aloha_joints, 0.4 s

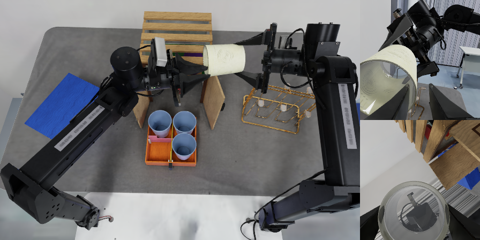R joints 0 95 108 -53 -65 84, 387 -142 381, 31 90 -30, -60 -6 -80, 68. L joints -30 93 83 12 50 -6, 333 -54 389, 16 -99 1, -98 -16 11, 22. Camera 1 1 855, 40 0 -92, 2 -100 1
[-0.532, 1.615, 1.451, 0.208, 0.866, -0.111, 0.25, 0.007, 1.657, 1.881, -0.931, -1.134, 1.463, 0.76]

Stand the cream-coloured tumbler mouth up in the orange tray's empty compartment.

[-0.578, 1.676, 1.503, 0.211, 0.804, -0.116, 0.00, 0.007, 1.658, 1.882, -0.932, -1.134, 1.462, 0.51]
